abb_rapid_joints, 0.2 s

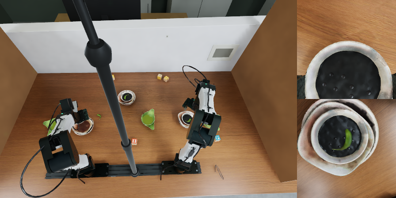R joints -20 96 77 -70 0 19, 281 -352 144, 0 0 -100, -63 -77 0, 100. L joints 19 78 41 -23 1 0, 301 354 90, 47 16 -87, 33 -94 0, 88. Camera -175 -49 995, 55 -4 -83, -4 -100 2
T_ROB_R: MoveAbsJ [-20.1,96.4,76.8,-70.3,0.0,18.7], vmax, fine, tool0;
T_ROB_R: g_MoveTo 99.9;
T_ROB_L: MoveAbsJ [19.3,78.4,41.2,-22.7,0.7,0.2], vmax, fine, tool0;
T_ROB_L: g_MoveTo 88.4;

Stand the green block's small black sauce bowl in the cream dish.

T_ROB_R: g_MoveTo 100.5;
T_ROB_L: MoveAbsJ [17.8,68.7,35.6,-24.3,-0.5,-2.0], vmax, fine, tool0;
T_ROB_L: g_MoveTo 76.1;
